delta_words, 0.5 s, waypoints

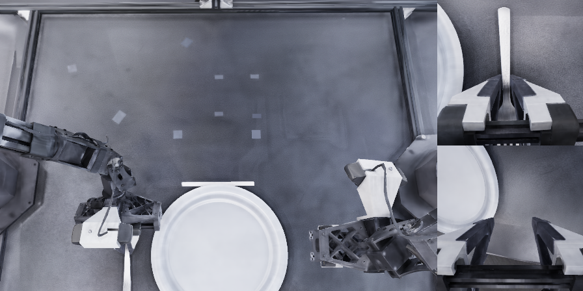R 188 665 28, -26 97 2, 97 26 0, 43. L -178 773 29, 1 77 -64, -100 0 -2, 8. Camera 790, 0 96 29, 100 0 0

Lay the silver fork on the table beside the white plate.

R right 0 open 1 L left 2 down 2 near 2 tipaway 0 open 22
